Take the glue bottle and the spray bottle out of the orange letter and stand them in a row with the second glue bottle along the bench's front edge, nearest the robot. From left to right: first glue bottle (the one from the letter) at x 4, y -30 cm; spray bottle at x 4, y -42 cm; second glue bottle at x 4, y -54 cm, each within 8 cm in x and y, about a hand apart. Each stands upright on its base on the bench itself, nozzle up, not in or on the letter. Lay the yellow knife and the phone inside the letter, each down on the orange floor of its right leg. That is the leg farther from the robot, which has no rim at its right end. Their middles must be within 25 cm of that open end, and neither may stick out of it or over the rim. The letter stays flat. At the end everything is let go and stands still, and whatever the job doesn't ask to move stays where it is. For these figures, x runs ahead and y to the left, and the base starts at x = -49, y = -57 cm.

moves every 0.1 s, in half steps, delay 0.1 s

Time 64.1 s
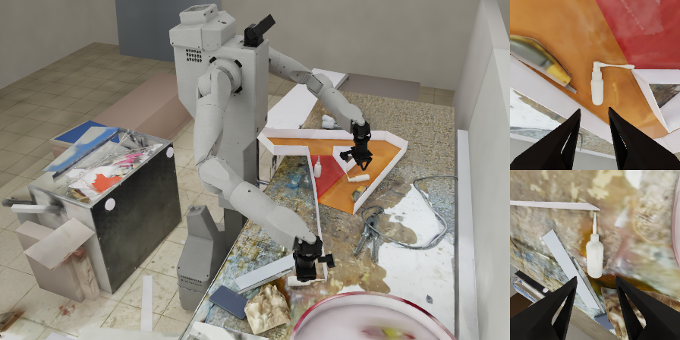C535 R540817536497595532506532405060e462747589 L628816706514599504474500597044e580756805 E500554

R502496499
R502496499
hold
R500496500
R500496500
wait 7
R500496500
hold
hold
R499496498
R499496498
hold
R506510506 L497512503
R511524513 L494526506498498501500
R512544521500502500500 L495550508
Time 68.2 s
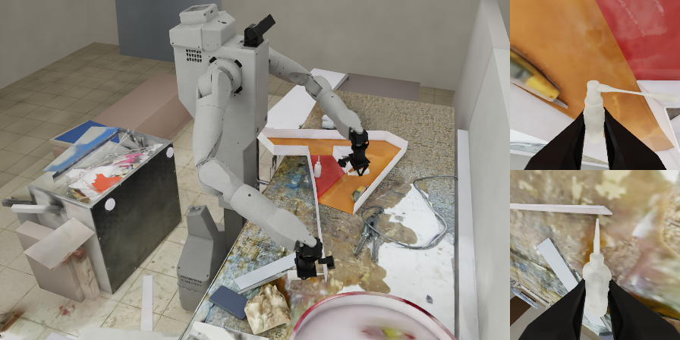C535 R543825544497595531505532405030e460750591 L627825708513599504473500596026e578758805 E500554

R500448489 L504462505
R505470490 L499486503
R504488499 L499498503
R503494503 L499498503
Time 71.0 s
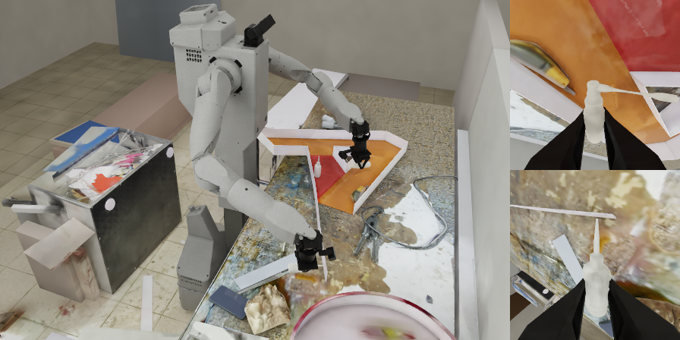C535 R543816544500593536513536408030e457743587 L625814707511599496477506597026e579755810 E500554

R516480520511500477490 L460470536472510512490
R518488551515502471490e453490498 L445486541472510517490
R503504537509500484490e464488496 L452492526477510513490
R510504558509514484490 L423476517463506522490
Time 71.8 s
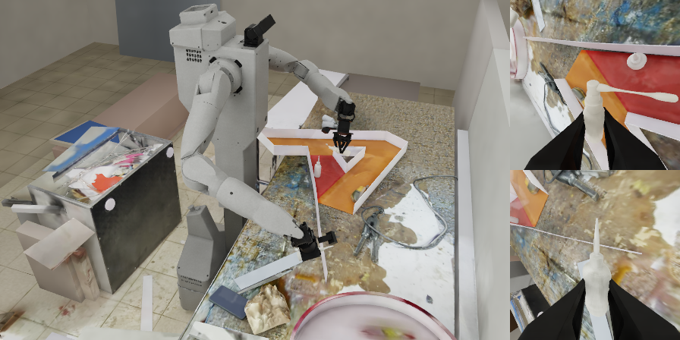C535 R552810557531582548520543412030e445744588 L598799713482579442474553580026e564752843 E500554

R476488668525540440490e306526564 L381490466467480555490
R440472687530540423490e260530595 L386490454469480556490e442550510
R425466688530540419490e253536610 L387498451473478556490e437558501
R411460689531540415490e242542627 L421502463482486538490e456542497
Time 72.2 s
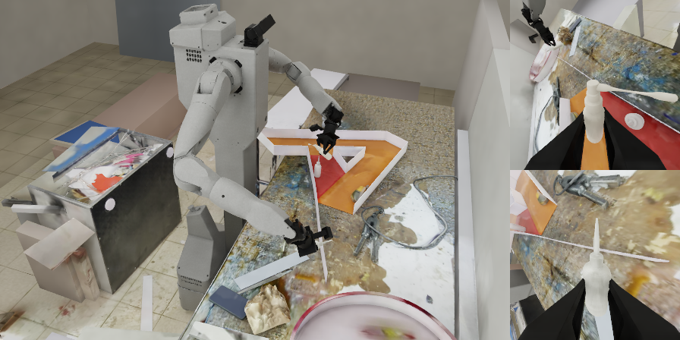C535 R553811566541577549521545413030e437747591 L578797707467554423444555562026e554757849 E500554

R408458675529538420490e252538627 L450502480490494520490e475522496
R371444691530538406490e220550668 L440506468490488525490
R374440669528538413490e237542660 L459496468488488521490
R340430683527538399490e211554708 L426504461486486533490
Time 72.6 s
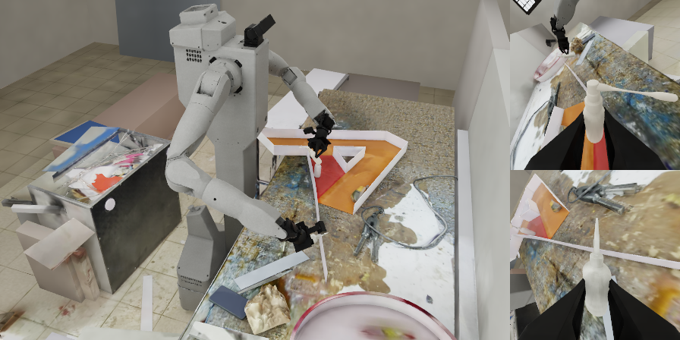C535 R552813577551568553526547415030e429751595 L567798701466541415429548552026e547764849 E500554

R343428661524538408490e229548699 L438508469490490525490
R318426680522536396490e214560745 L417514453490484531490
R293422700518536385490e206568793 L399522437491478539490
R282428723507536378490e208572834 L384528420490474544490
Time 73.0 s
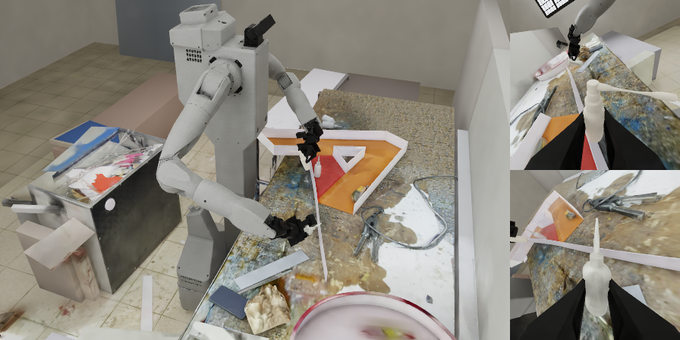C535 R548812590562555557533547418030e419757603 L554801693470528409415536539026e539772846 E500554

R271434744499536373490e214572875 L367538418493478545490e396586446
R271448763486538373490e230570909 L378542421497480544490e390582442
R275462779476540375490e250564939 L391548420497478544490e388578438
R283480788464544377490e275554961 L420562444499484532490e414556450
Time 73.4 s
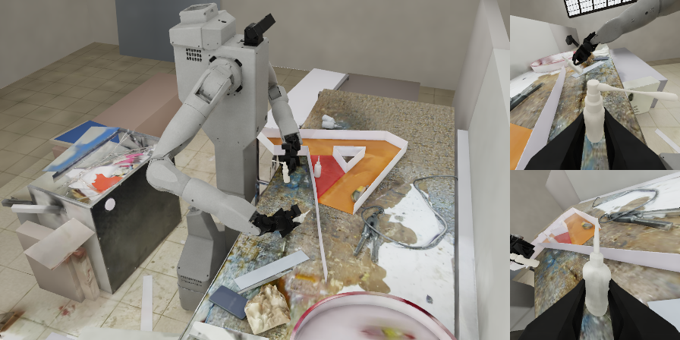C535 R541812606573536558542543420030e406766619 L532809679478517404404511524026e522785837 E500554

R291492800454548378490e300542984 L447566466499490520490e441538466
R307514773452548390490e332534962 L481554488500494506490
R320536750450548401490e361528941 L506544498
R334544723452546413490e385522907 L509524497e498512494
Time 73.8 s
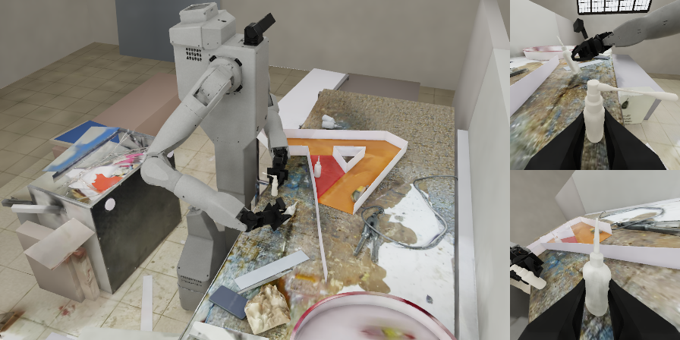C535 R534814621581522554546531417030e396773640 L521822673482515403402498518026e510792830 E500554

R350552696454542425490e410520870 L506514498e499514496
R366550671460538436490e432514832 L503510497
R384542646467534448490e454508793 L503508497
R404528617470530458490e467500746 L503502497
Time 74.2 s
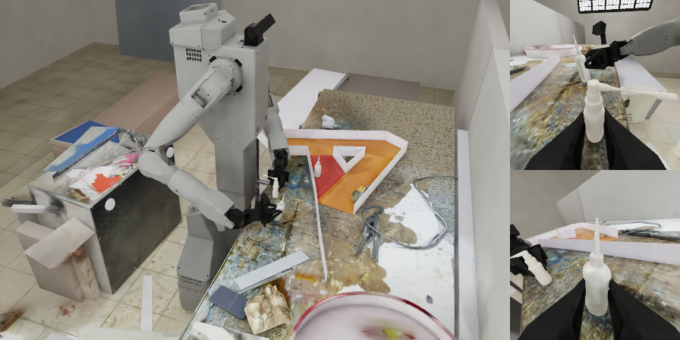C535 R525819634588511546544516412030e389778663 L522825673482515403402498518026e510792830 E500554

R424522595475524466490e476496700 L503502497
R442516574482518474490e485494654 L503502497
R459512551488514485490e492494607 L504502499
R476508528495508493490e496496561
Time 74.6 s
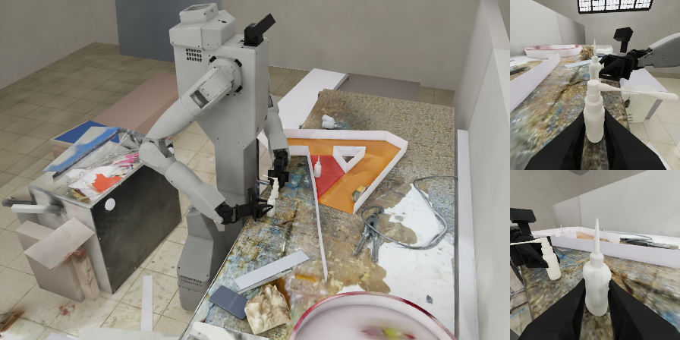C535 R516822645593502537537501407030e386778684 L522825673482515403402499518026e510792830 E500554

R492504507
R500502494
R502502495
R501504497
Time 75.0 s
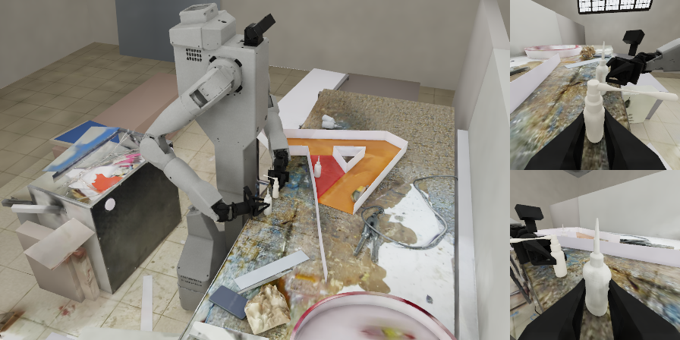C535 R513822648594501534534499406030e385777691 L522825673482515403402499518026e510793830 E500554

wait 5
R500506500 L500506500
R500508500 L500510500
R500508500 L500512500
R500508500e518516527 L500510500
R500506500e517514528 L498510501
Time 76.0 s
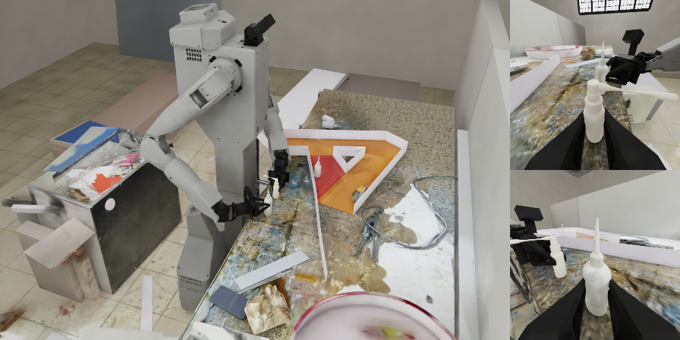C535 R513822647594501535535498406030e386778691 L522825673482514403402499518026e510793830 E500554

R504504501 L498510501
R502506506 L498510501
R499506503 L498508501
R498504501 L500508500
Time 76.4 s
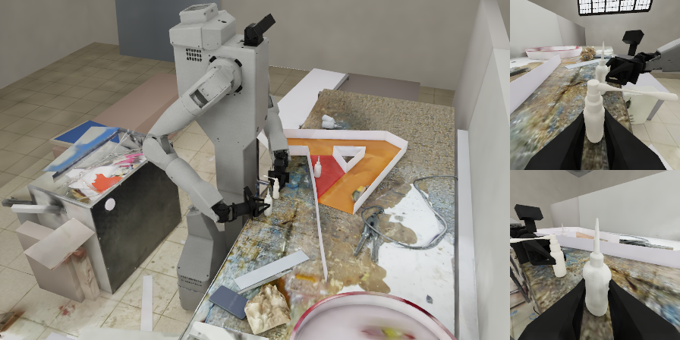C535 R514822647594501535535498406030e388779694 L522825673483513402402499518026e510793830 E500554

R498504501 L500508500
R500504500 L500506500
L499506503
L501506502
R498504501 L500506500
R500504500 L500504500
L501506502
L501506502
R498504501 L500504500
R500504500 L500504500
R501504502 L500504500
L500504500
R498504501 L500504500
L500504500
L500504500
L500504500
L500504500
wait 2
L500504500
R502504499500500500533 L500504500500500500532
R502502499500500500533 L500504500500500500532
R500502500500500500529 L500502500500500500528
R500504500500500500509 L499492498496500501508
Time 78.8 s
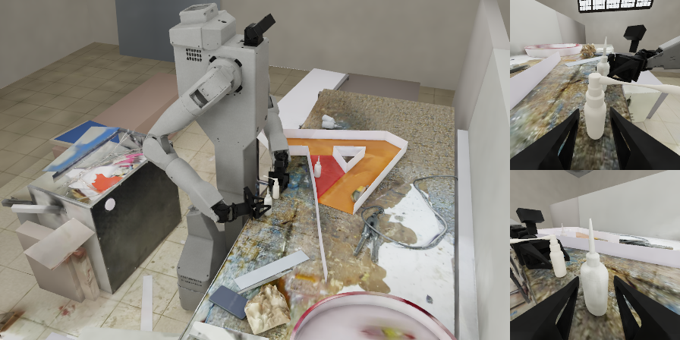C535 R514822647594500534534498406057e388779694 L523827673483515403402499517052e510793829 E500554

L499494498
L497498499
hold
R471500489 L504490528
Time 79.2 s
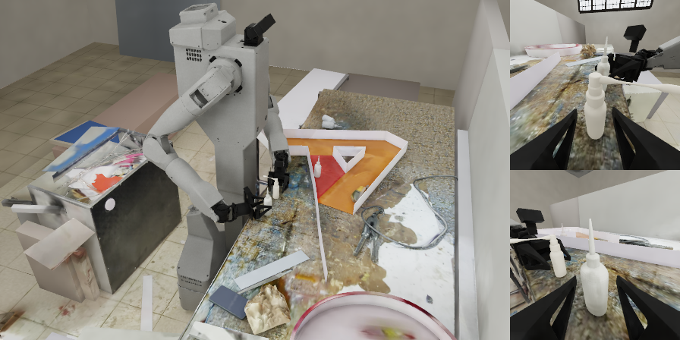C535 R514822647594500534534498406062e387779694 L523827673483515403402499517055e510792830 E500554

R441496479498500501500 L510484556
R414496446492506513529e468472516 L524480589501504497500
R440502458493506515529e486488526 L523498575506504498500
R442496446493510515517 L530492583506506498500
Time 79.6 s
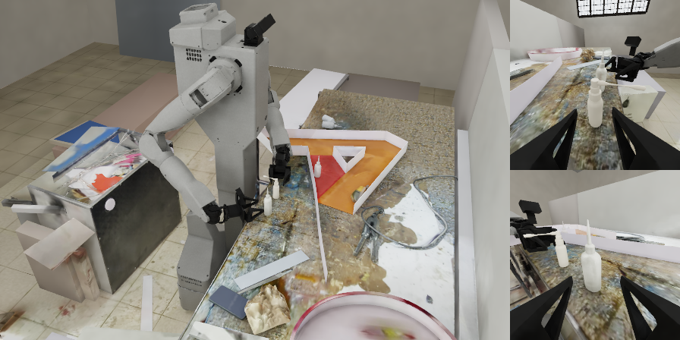C535 R502822639595506532532497405081e384775695 L525822683481514403402500519055e512788838 E500554

R472500480497504510500 L521488558
R482506432493514522500e517516511 L544472569506516494500
R487514381491524533500e530532500 L574470586514526491500
R496504355491530533500 L606458598516530486500e577430553
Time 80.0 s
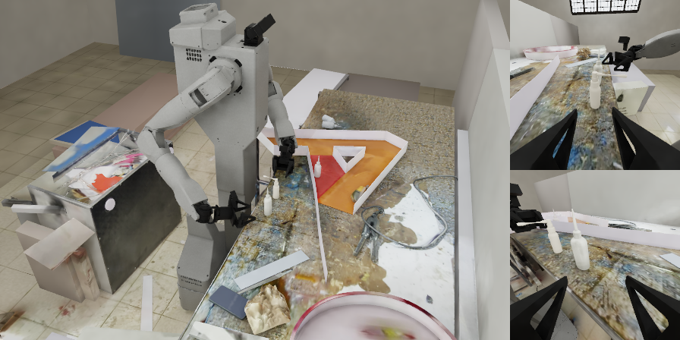C535 R495824627595522523525498403090e383774696 L529818696471517406404499529055e518779848 E500554

R502502363493526534500 L629448592512526481500e577432542
R486502362498524537500e520526437 L612450585512524485500
R474496358502522535500e524526430 L596454582510526488500
R471490362506522530500 L613458578510524486500
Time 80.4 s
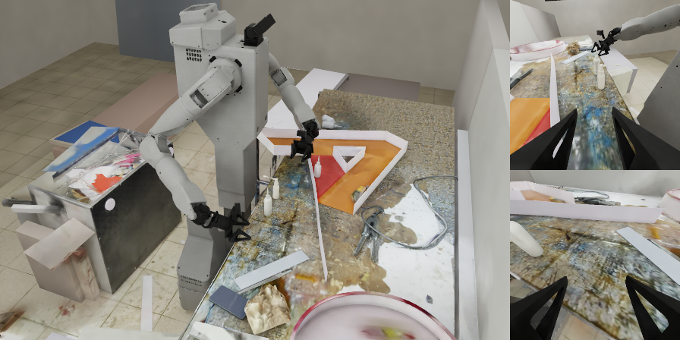C535 R492824599588546504505499400090e387779687 L550807714455528415413505548055e533765857 E500554

R464494366508522529500 L625466574510522486500
R454490366512522528500 L639488562513522489500
R448484363515524529500 L640508552514524491500
R450480363514524527500e516496398 L642530534514524493500e563530422
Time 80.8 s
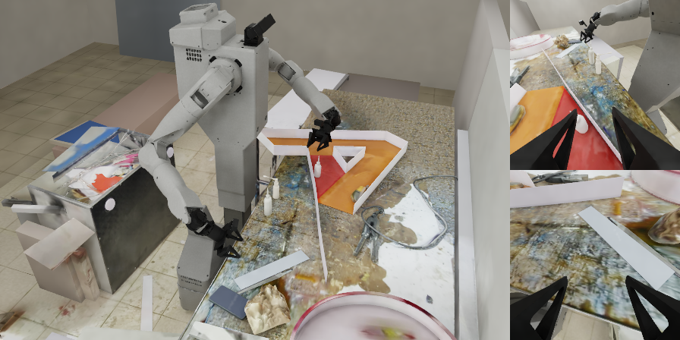C535 R482824572576565494487507401090e389779670 L573802730443539428423505564055e544758856 E500554

R455474365513524525500e522492396 L637540521513526495500e571536402
R454472366514528522500 L600544500510520498500
R450468367516530522500 L568540488510518498500e556516425
R454478366516532522500 L524528479506510498500
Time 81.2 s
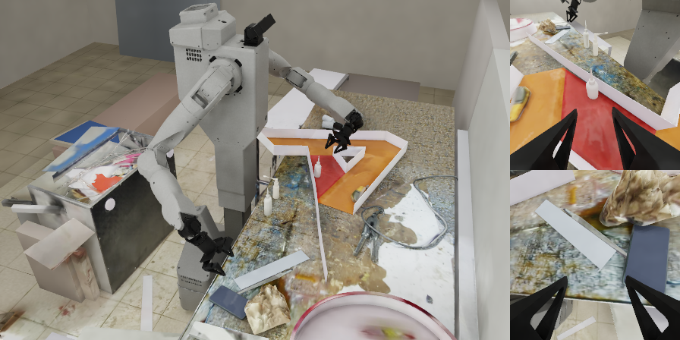C535 R472820547562578490466515407090e392776650 L594810735433546442435499576055e555762842 E500554

R459488364514532522500 L493516475
R495520404507520514500 L490506484
R525548446503510508500 L494510500e511488507
R534554483 L499510503e513482508
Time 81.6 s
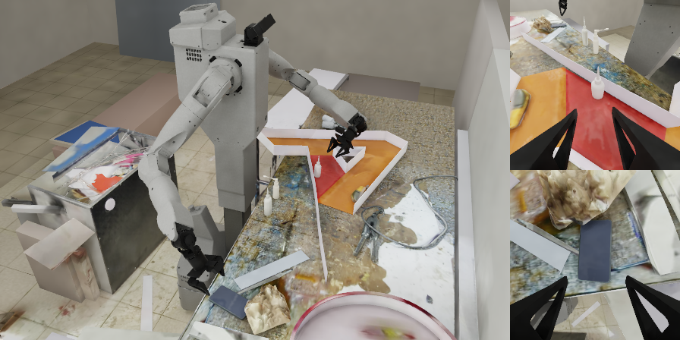C535 R465820524548586485446516417090e398771633 L594812730431547445438500578055e558763837 E500554

R522546490e521508486 L504504505
R509518488e507500489 L517490500
R499502492 L511496500
R501498496 L501506502
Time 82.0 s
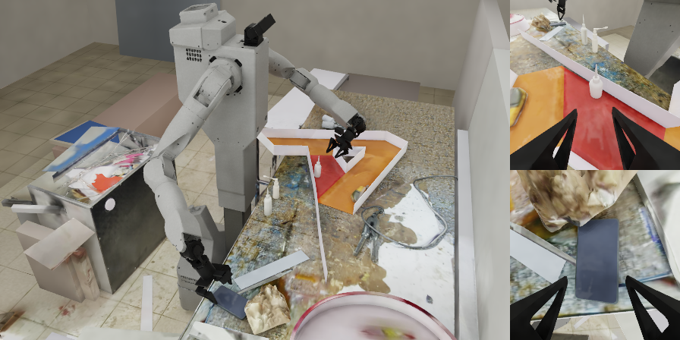C535 R470828523548587487446518418090e403773630 L594813731431548445438500578055e559762838 E500554

L496508501
L498504501
hold
hold
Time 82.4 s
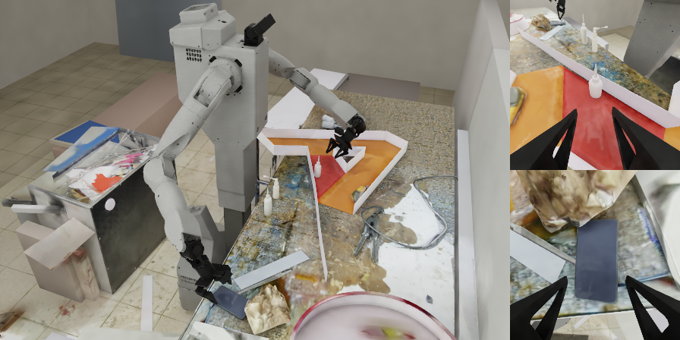C535 R469828523548587487446518418090e403773630 L594813731431547445437499578055e559761838 E500554

hold
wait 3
R502508499501504502500 L498504494500506500500
R504514499501508502500 L499506490500510500500
R508522497502506499500 L496506484500518500500
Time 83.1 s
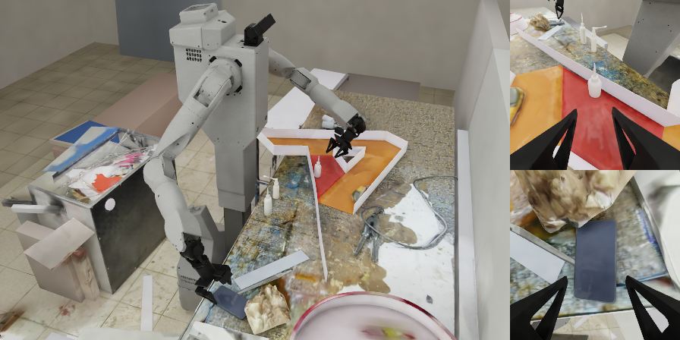C535 R469828522547587486445517418090e403773630 L594813732430548447439499579055e560761837 E500554

R511528496 L492506477497522499500e531496463
R509528497 L479512471497516499500e527494473
R508524497 L479512471499506498500
R509514501 L475514473
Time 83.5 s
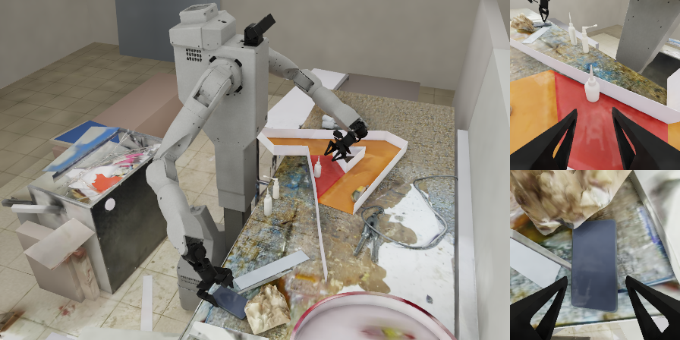C535 R471831521548587486444518419090e406775630 L590815727424547455449499586055e564761832 E500554

R509510507 L463526479
R509510512497502503500 L458530479e503502497
R509512514495502504500e490506512 L455532480e503502497
R509514514493500505500e490506514 L457526481
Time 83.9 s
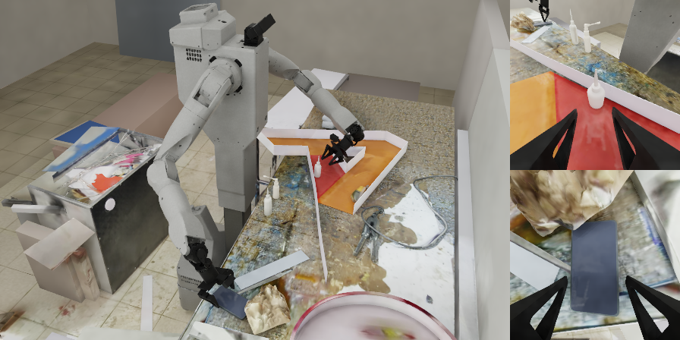C535 R472832521546587483443515420090e406776631 L584820724425548455448499586055e564761831 E500554

R505514513492500507500 L468518477
R500514506489500510500 L472520480
R503516509490500508500 L470518483
R502514506490500508500 L473518489
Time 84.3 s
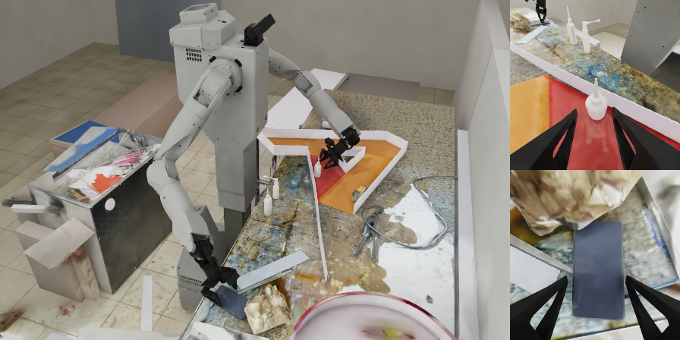C535 R474833523542588477442506419090e406777633 L579822719425548454448501586055e563762831 E500554

R503516508492500507500 L478516491
R502512506 L488512496e505500496
R499508504 L492508496e506498498
R499506504500500500460 L494506502501502502460
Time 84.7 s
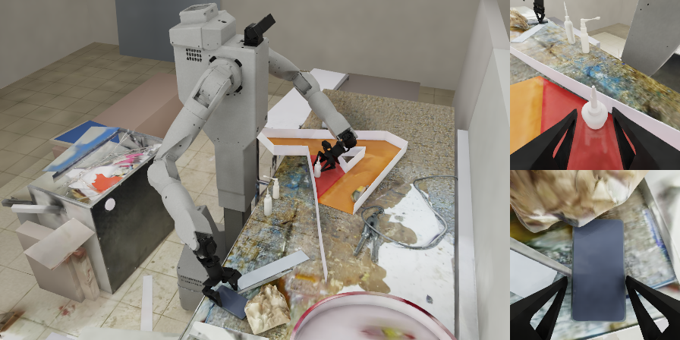C535 R474835523538588472442500419090e406778635 L575825718424548455449499586055e563763830 E500554

R501506502500500500460 L505496496500500500460
R501506504500500500460 L503500497500500500460
R501506502500500500460 L502502499500502500468
R501506502500500500460 L500502500500502500468
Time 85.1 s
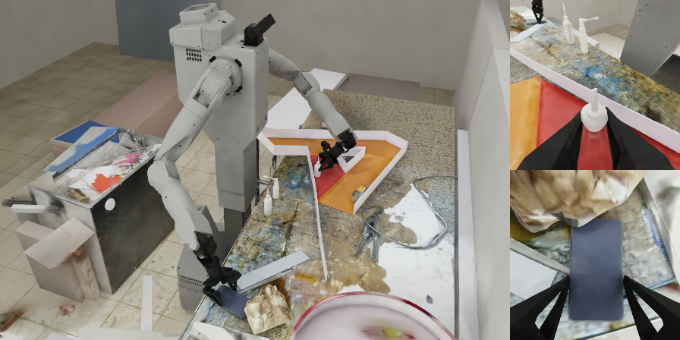C535 R474835523538588472442499419082e406778636 L575825718424547456449499586034e563763830 E500554

R501506502 L500502500500500500468
R485500512 L501488497
R471496521 L502474499
R455466533 L500442500
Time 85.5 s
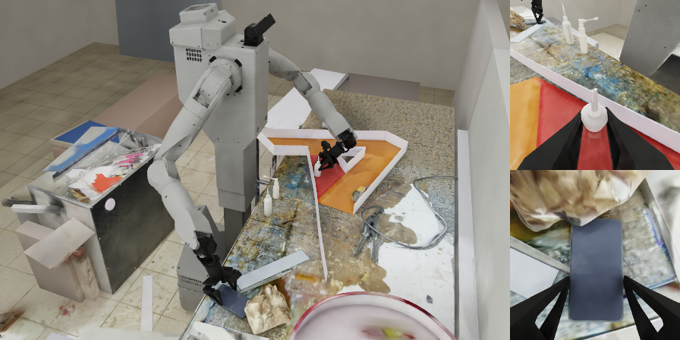C535 R473835525538588472442499418082e404778637 L575824718424547456449499586033e563763831 E500554

R443436535e426468531 L500416500
R458420524e435462515 L506420504
R478422510 L506434504
R496450499 L499468504
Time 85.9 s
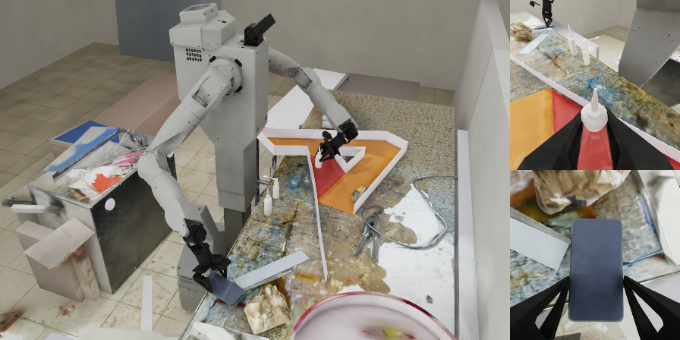C535 R463825532537589473441500419082e394774642 L575809717424547455449500586033e565758834 E500554

R509476495 L495492504
R507494495 L497504503
R505496496 L496506501
R502494495 L496506501
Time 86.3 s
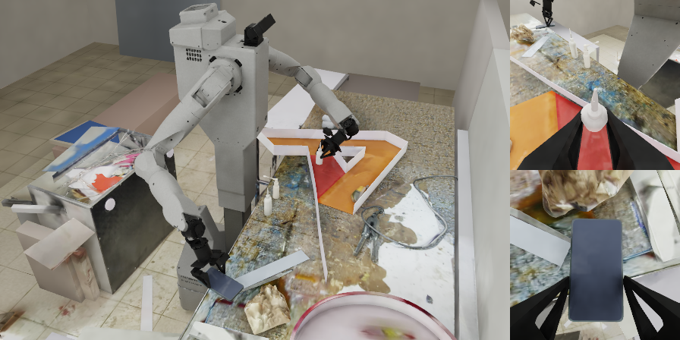C535 R463821532537589473442499419082e392772642 L575806717424547455450500586033e566757835 E500554

R502492493 L498504501
R502494493
R502496495
hold
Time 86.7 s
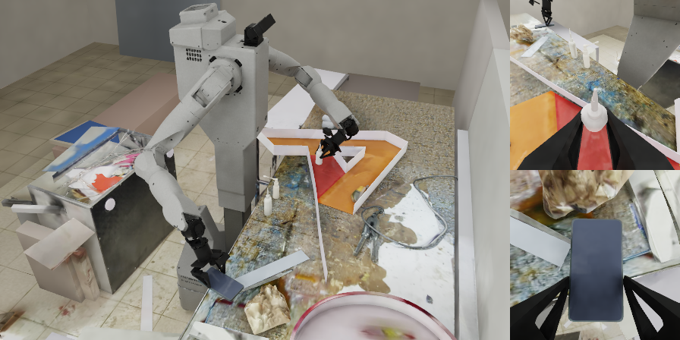C535 R463820532537589473442499419082e392772642 L575806717424547456450500586033e566757835 E500554

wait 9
R500504500
hold
hold
hold
hold
hold
hold
R501490502494486489490 L485486495499486498490
R503476501486474479490 L470468487499474496490
R525466527489458483490 L440480486499462498490
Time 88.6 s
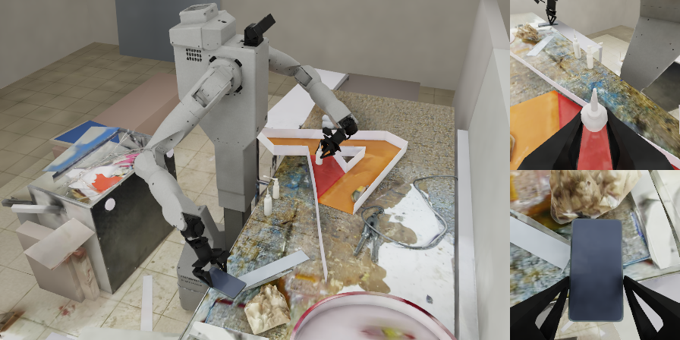C535 R466817531545585473448500415082e391771642 L574803715428548450444501583033e564756837 E500554

R546468556495450491490 L419506482500454500490
R581462581503448501490 L407528483501454502490
R597454586506454511490e498474460 L401536485501458504490
R604452588507456514490e511478449 L412538481501456504490
